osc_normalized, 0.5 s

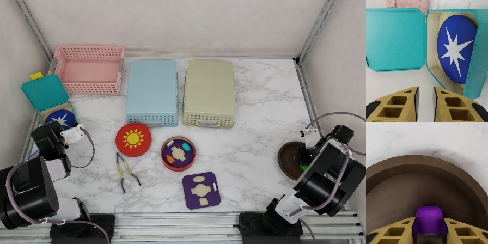R 239 -466 30, 38 -1 -92, 7 -100 4, 24. L 330 442 94, 84 35 -42, -39 -17 -91, 14. Camera -170 -2 969, 51 -2 -86, -1 -100 1

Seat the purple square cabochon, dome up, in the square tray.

[0.001, 0.041, 0.203, -0.131, -0.162, 0.014, 1.00, 0.000, 0.000, 0.000, 0.000, 0.000, 0.000, 0.72]
